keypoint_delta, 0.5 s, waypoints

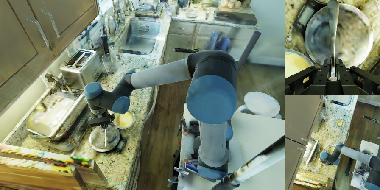R -207 783 461, 0 100 0, -97 0 -22, 7. Camera 873, 0 75 66, 100 0 0

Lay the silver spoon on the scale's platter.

R497531481493500499506500504
